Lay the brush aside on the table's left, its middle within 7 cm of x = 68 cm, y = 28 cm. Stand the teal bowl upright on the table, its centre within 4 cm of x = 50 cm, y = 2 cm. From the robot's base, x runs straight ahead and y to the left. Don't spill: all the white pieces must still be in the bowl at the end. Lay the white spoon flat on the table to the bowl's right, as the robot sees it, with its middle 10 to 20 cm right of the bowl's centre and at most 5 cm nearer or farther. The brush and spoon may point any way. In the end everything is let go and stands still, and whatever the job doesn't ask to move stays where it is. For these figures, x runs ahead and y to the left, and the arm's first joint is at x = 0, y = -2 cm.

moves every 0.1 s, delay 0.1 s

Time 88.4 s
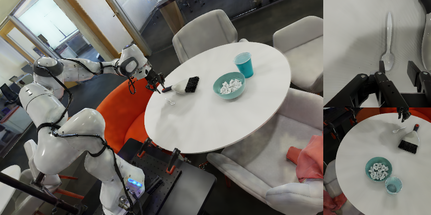C534 R405657510500600500585500552039e339535428

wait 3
R500509502
R499517504
R498532507
R498545509
R501553509
R504555511499500500500
R506549511
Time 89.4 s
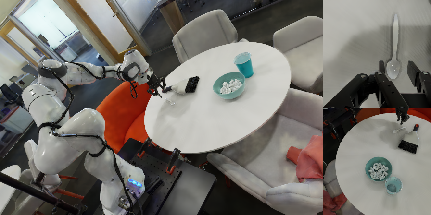C534 R402669509500600500586500552039e339540430

R506542512
R505533512
R504527511
R503522511
R503519510
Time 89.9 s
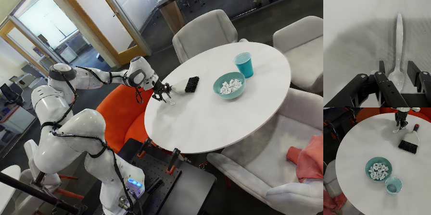C534 R403679510501600499586500551039e341548433

R503515509
R503512509
R503510508
R502510508
R502510507
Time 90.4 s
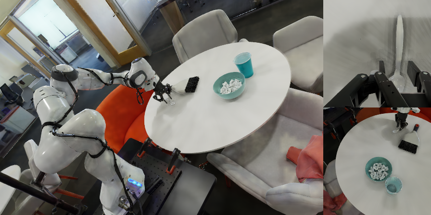C534 R403681510501600499586500551039e341550434

R502510507
R503509506500499501460
R503507505500499500460
R502505503500499500464
R500502501500499500474
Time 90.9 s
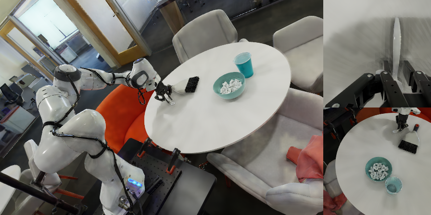C534 R404684512500600500586500551016e343551435

R498500500500499500484
R498499499500499500492
R498493498500499500492
R499487498500500500492
R499477498
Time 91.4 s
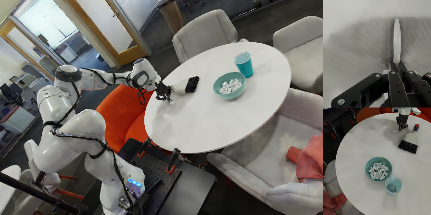C534 R404684513500600500585500552008e343552435

R499466498
R497460496
R495458492
R494467487497500502492
R494477483496500502492
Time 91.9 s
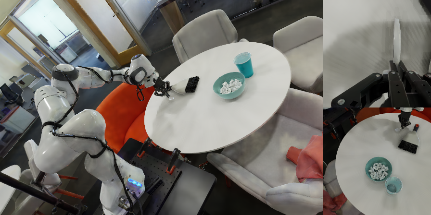C534 R405675517501600503585497552008e342549434

R495485482496500501492
R496489482496500501492
R496490482496500501492
R496491486497501501492
R496492491
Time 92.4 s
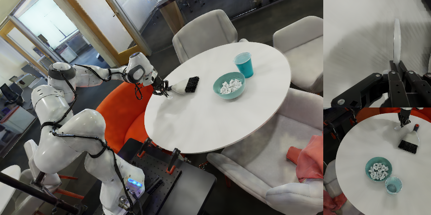C534 R405673513501600500585499553008e342546433

R498494495
R499497498
hold
R501502502
R501502502
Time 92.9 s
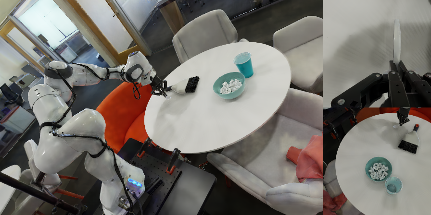C534 R404671512499600500585501552008e341543432

R501502503
R501502503
R501502503
R501502503
R501502503
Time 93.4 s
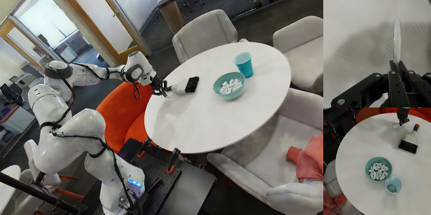C534 R404671512499600500586500552008e341543432

R501502503
R501502503
R501502503
R502503502
R502503501
R502503501
R502502501
hold
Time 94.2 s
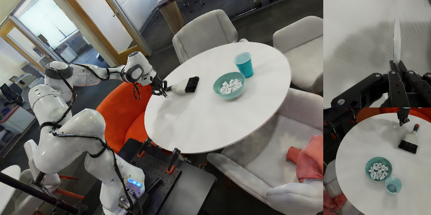C534 R404671512500600500586500552008e341544432

hold
hold
hold
hold
hold
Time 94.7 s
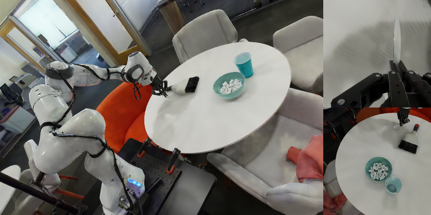C534 R404671512500600500586500552008e341544432

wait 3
R505499493
R511499486500502500492
R525499471500505500492
R536499458500508500492
R546498445501511501492
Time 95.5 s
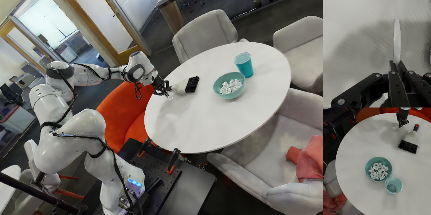C534 R410672507501600498588500548008e343544433

R550496438502513501492
R552494434503515502492
R550492432504516502492
R549491433504516502492
R548491433504516502492
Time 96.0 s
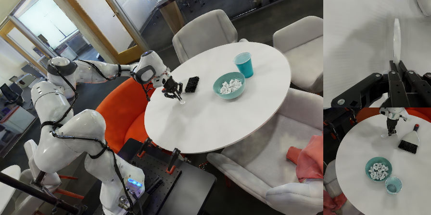C534 R432673485501600497596500529008e349541434

R548491434504516501492
R548491435504516501492
R548492435504516501492
R549492436504515501492
R549493437504514500492
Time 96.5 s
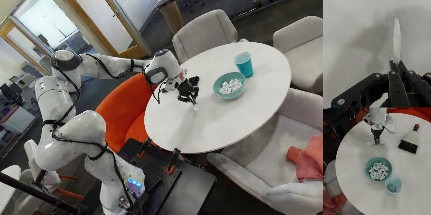C534 R454672460501600496600500507008e360539435

R549495439504513500492
R541503448504510500492e542492498
R534511456504507500492e540499499
R520519472503503500492
R511524485503500499492
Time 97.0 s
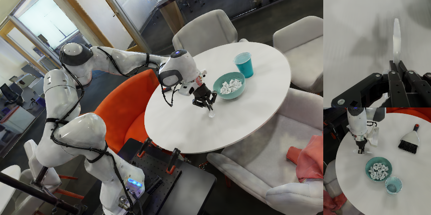C534 R470674439499600498600501492008e374540436

R505524497502499498492
R503523501501498497492
R503519501501498497492
R504516500501498497492
R505510499501498497492
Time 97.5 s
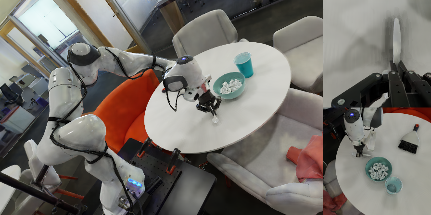C534 R470682439498600499600502492008e378543436

R506506498501498497492
R506503499501498497492
R505503499502499497492
R505503499502499498528
R505503498501499498528
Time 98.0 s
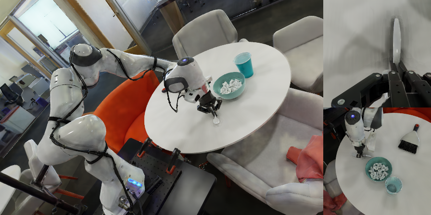C534 R470683439498600499600502492009e379544437

R504502498501499498527
R503501499501499498517
R501501500500499499508
hold
hold
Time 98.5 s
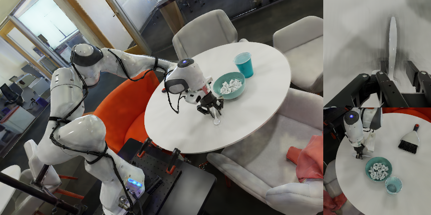C534 R471684439500600500600500494036e379544437

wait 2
R499490499
R499480499
R499460503
R498441506
R495429523500502500500
R490426538501505499500
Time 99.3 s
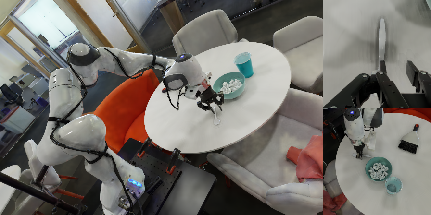C534 R476673441505600499600495496036e376541436

R489438556501507497500
R489452566500508495500
R493467567499509493500
R498477563497509491500
R503485548496509491500
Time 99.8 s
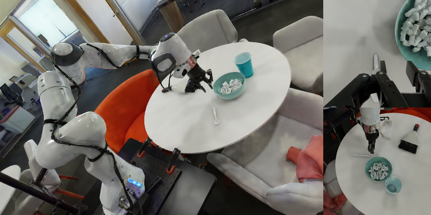C534 R475655466514599502599487489036e366536434

R507490536495508492500
R507495518495506494500
R506496506495504497500
R504496499496503499500
R502495497497503500500
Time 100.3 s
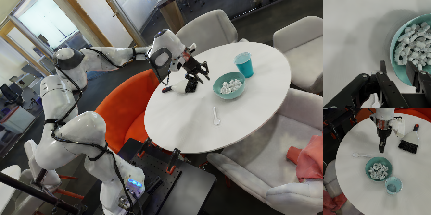C534 R477653476521598499597479486036e363540436

R500495497497503500500
R498495498498503501500
R497496498498503501500
R497497499
R498499499
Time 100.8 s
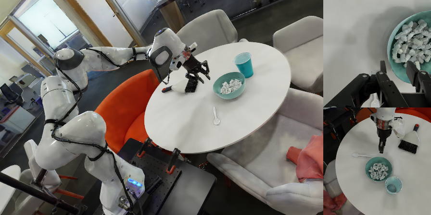C534 R477652475521598497596479484036e363541436

hold
hold
hold
hold
hold
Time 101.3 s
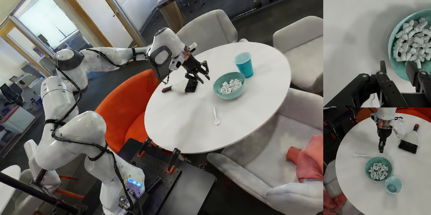C534 R477652475521598496596479483036e362542437

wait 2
R501508501
R503516501
R506530501
R510542503
R513544504
R516541505
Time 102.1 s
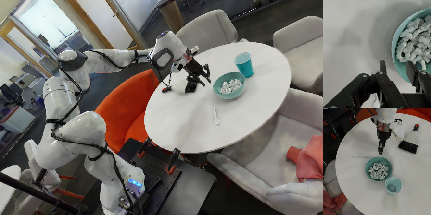C534 R477660474519598494597480484036e364546438

R515533506503499499500
R513526507504499499500
R511520508504499499500
R509515508504499499500
R507511508504499499500
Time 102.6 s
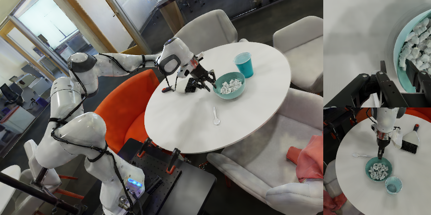C534 R480669473519598493597480483036e368552439

R506508507504499498500
R506507507504499498500
R505506506504499499500
R505506505504499499500
R505506505504499499500
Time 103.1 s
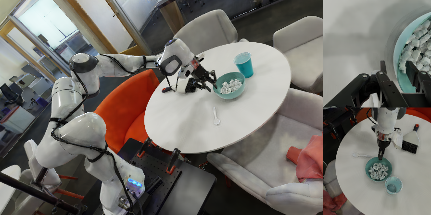C534 R480670474520598493596480484036e369553440

R505506505504499499464
R504506504503499499464
R503504503502499500468
R502502502501499500478
R500500501501499500488
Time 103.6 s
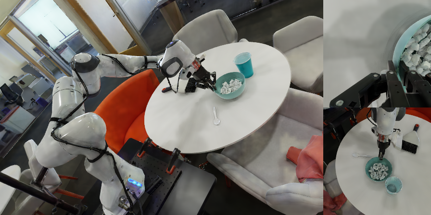C534 R481672475520598496596479483004e370554440

R500500501
R499495500
R499490500
R499482500
R499473499
R498467499
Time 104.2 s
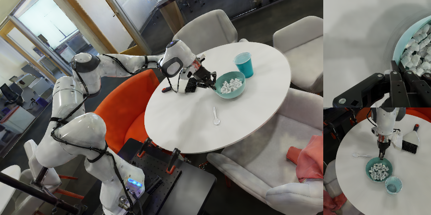C534 R483671475521598497596478484004e370553440

R495465498
R491472496
R488480492498500503497
R487487489497500503497
R487490488496500503497
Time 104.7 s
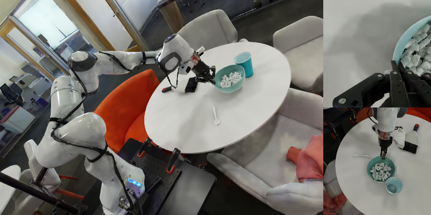C534 R484664478523597500596477483003e369550439

R488490488496500503497
R488490489497501503497
R490490492498501502497
R492492495
R495495497
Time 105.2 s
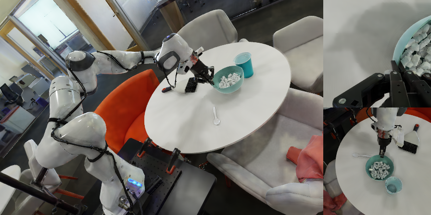C534 R482662475521598497597479485004e368549439

R498499499
hold
R502502501
R503502501
R503502501
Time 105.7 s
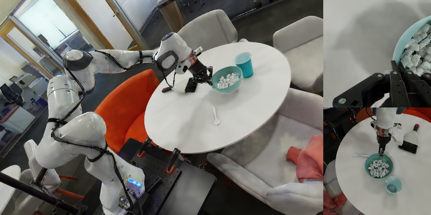C534 R481661475520598497597479484003e367547438

R502502502
R502502502
R502502502
R503502502
R503502502
R502502502
R502502502
R503502501
R503502501
R502502500
R502501500
hold
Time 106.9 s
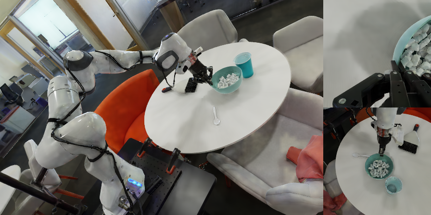C534 R481662475521598496596479484003e367548438

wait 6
R490500499
R480500497
R460499494
R442498490
R427496487
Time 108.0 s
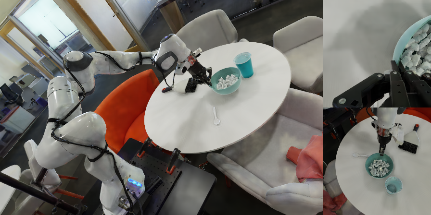C534 R476663475521598495597479485004e362547438

R418494484
R414492481
R415491478503502501496
R417491476503502501496
R419490475503502501496
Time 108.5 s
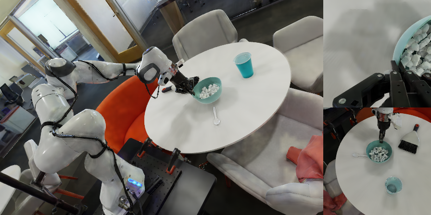C534 R447664473522598495596478486004e342541431

R426494476503502501496
R432498477503502501496
R450506479503502501496
R466513481503502501496
R484515484
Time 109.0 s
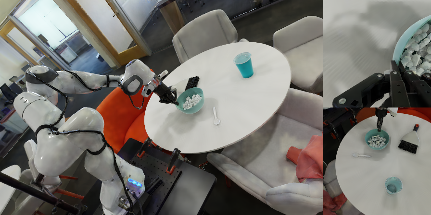C534 R424666469521598495597479486004e328537423

R497514488
R503510491
R507507493
R507504495
R506502497
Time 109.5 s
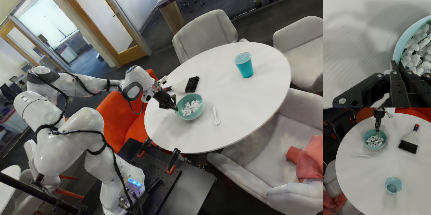C534 R422671466520598495596480483004e328537423

R504500499
R504500500
R504500499502498499532
R504500499502498499532
R504500498501499499530
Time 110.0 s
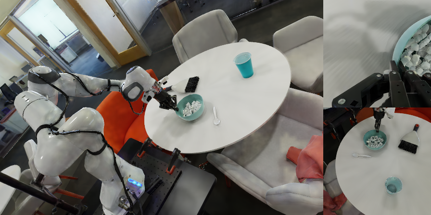C534 R422671466520598496596479483015e329537423

R502500496500499500520
R501501496500500500511
R500501496
R500500497
R499500498
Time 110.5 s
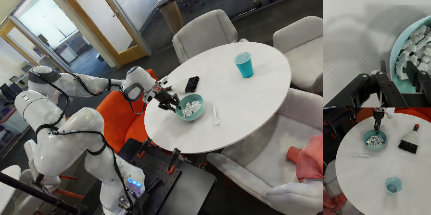C534 R423672466520598497596479483036e329537424

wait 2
R498491500
R496483500
R492467501
R488452501
R481439500
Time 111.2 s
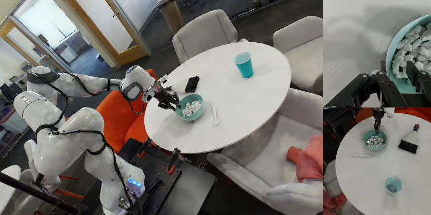C534 R425666467524597498596476485036e327535421

R475432498499502504500
R474440495499502505540
R476450493499503505540
R481470491498503505540
R486484491498503504539
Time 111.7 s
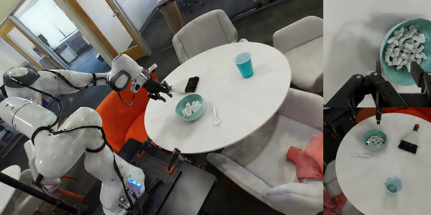C534 R420646469524597499596476486058e321526411

R490493492498503504529
R492495493498503503520
R492495495498503503511
R492495496498503503500
R492495498499502503500
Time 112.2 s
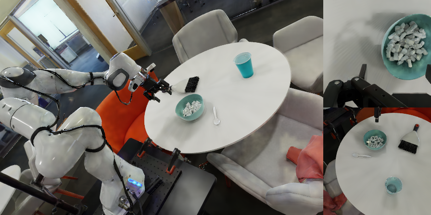C534 R419646467523597497596477485087e321524409

R494496499
R496497500
R498499499
hold
hold
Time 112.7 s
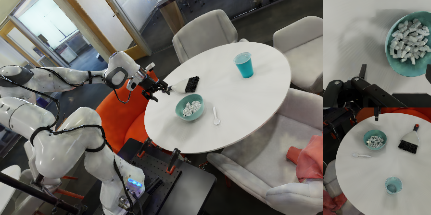C534 R417644467520598497597480483087e322522407

hold
hold
hold
hold
hold
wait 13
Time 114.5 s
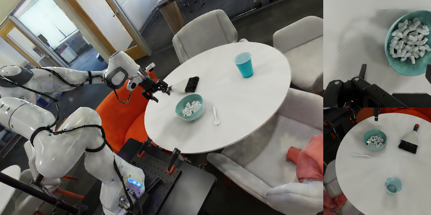C534 R417644466520598497596479483087e322522407

hold
hold
hold
hold
hold
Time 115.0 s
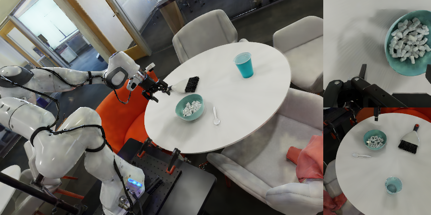C534 R417645466520598496596479484087e322522407

done
